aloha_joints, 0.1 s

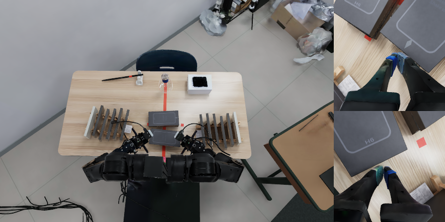R joints 0 50 -56 97 17 1 -27, 187 -119 41, 38 32 -87, 83 -54 16, 0. L joints 2 -44 51 93 -12 -2 18, 207 96 44, 47 -41 -78, -80 -56 -20, 0. Camera -37 -37 1210, 33 1 -94, 1 -100 -1
[0.041, -0.763, 0.896, 1.629, -0.208, -0.032, 0.322, 0.00, -0.005, 0.872, -0.974, 1.695, 0.296, 0.012, -0.468, 0.00]

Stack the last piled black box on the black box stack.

[0.041, -0.755, 0.902, 1.643, -0.216, -0.048, 0.313, 0.00, -0.008, 0.870, -0.976, 1.708, 0.301, 0.024, -0.437, 0.00]
